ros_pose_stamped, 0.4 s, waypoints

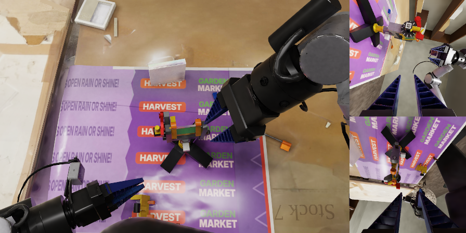R 344 -42 289, -23 41 -88, -87 -49 0, 39. L 213 91 209, 64 -75 -16, 27 2 96, 32. Camera 153 -4 862, 34 7 -94, 21 -98 0
right_pose: {position: {x: 0.3442, y: -0.0424, z: 0.2890}, orientation: {x: -0.836, y: 0.492, z: 0.210, w: 0.123}}
right_gripper: {position: 0.0395}
left_pose: {position: {x: 0.2134, y: 0.0906, z: 0.2085}, orientation: {x: 0.681, y: 0.341, z: 0.153, w: 0.629}}
left_gripper: {position: 0.0317}

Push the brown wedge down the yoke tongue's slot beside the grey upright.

right_pose: {position: {x: 0.2204, y: -0.0272, z: 0.2886}, orientation: {x: -0.932, y: 0.273, z: 0.230, w: 0.064}}
right_gripper: {position: 0.0321}
left_pose: {position: {x: 0.2135, y: 0.0905, z: 0.2086}, orientation: {x: 0.682, y: 0.340, z: 0.153, w: 0.629}}
left_gripper: {position: 0.0324}
